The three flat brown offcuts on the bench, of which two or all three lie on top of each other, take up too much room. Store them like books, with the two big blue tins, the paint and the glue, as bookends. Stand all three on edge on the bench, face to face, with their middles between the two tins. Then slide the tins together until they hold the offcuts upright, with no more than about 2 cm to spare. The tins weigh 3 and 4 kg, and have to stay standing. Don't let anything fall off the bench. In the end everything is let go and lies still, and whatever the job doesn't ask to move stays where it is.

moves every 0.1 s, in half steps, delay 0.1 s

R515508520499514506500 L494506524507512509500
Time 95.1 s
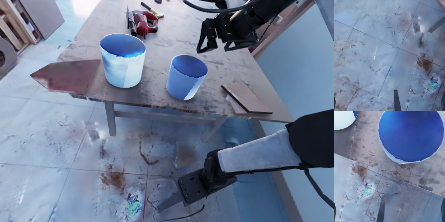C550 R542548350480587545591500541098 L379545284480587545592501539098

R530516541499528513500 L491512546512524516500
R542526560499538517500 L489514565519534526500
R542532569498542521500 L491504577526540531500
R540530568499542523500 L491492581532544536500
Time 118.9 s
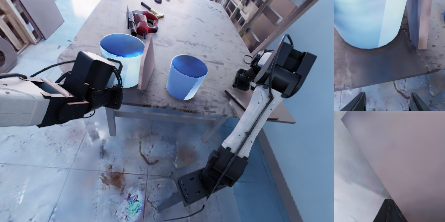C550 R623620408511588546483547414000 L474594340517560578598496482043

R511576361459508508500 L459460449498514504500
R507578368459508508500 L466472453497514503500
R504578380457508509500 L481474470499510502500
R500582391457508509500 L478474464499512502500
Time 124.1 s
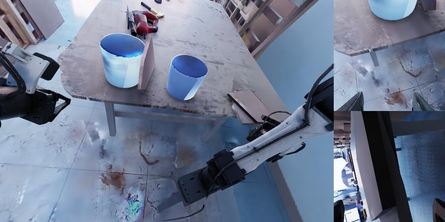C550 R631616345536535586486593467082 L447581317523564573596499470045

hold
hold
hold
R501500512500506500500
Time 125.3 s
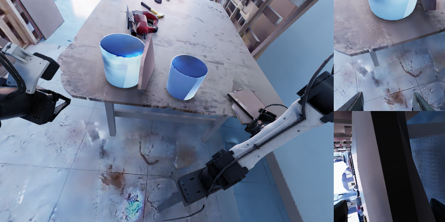C550 R634618357539535585486594468074 L447581317523564573596499470045

R507498505500502500471
R507488505503500497485
R503492503
R501494503
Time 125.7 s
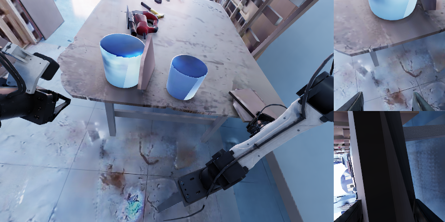C550 R635619357540536584486593467046 L447581317523564573596499470045

R501494503
R501492498502500501460
R500490496502500501460
R492488492496502509462
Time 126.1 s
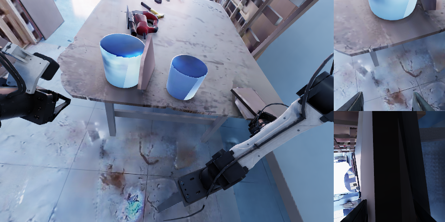C550 R637612359541527587494596473033 L447581317523564573596499470045

R483500484488502519468
R485474489486502518468
R490458493486504518470
R493442495485504520472
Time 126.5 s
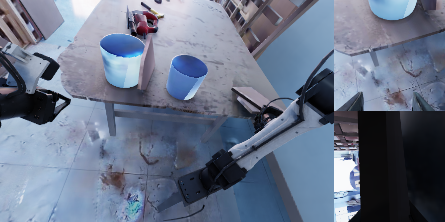C550 R636605360541529587491596472029 L447581317523564573596499470045

R497416501489502515472
R502386501494502508472
R501358503
R491352505498498490490
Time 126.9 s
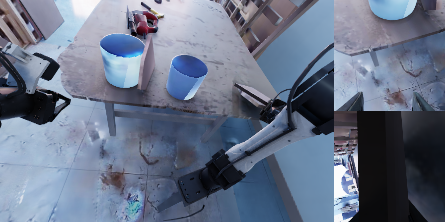C550 R635596359539542582480591463028 L447581317523564573596499470045

R483348510496494479490
R470342518494490463490
R482356521502488460490
R481346522503488453490
